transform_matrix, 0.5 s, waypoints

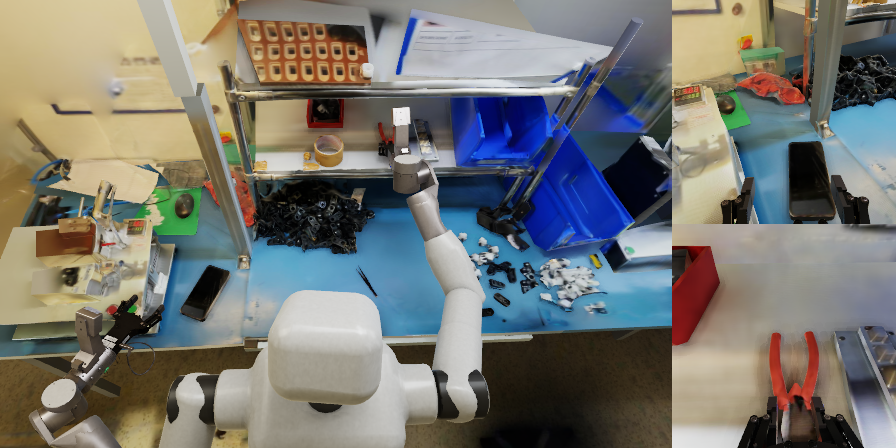R 733 -201 276, 88 3 -47, 3 -100 0, 32. L 258 450 193, 90 -34 -27, -35 -94 -1, 70. Camera -140 -3 1133, 56 -2 -83, -2 -100 1
right matrix: 0.471 0.030 0.882 0.733 0.010 -1.000 0.028 -0.201 0.882 -0.005 -0.471 0.276; gripper: 0.032
left matrix: 0.254 -0.352 0.901 0.258 -0.105 -0.936 -0.336 0.450 0.961 -0.009 -0.275 0.193; gripper: 0.070

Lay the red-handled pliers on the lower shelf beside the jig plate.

right matrix: 0.469 0.030 0.883 0.735 0.013 -1.000 0.027 -0.200 0.883 -0.002 -0.469 0.274; gripper: 0.000
